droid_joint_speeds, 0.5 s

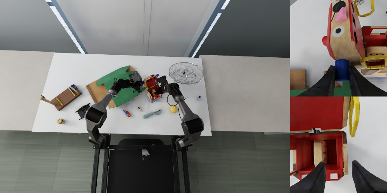R joints 21 102 -76 8 47 -16, 396 -140 147, 34 20 -92, 51 -86 0, 36. L joints -25 111 -81 -52 34 70, 431 15 164, 38 -63 -68, -86 -51 -1, 20. Camera 0 0 1108, 32 -2 -95, 3 -100 3

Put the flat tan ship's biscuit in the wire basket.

[0.11, 0.01, 0.07, -0.03, -0.08, 0.12, 0.63, 0.00, 0.00, 0.00, 0.00, 0.00, 0.00, 1.00]
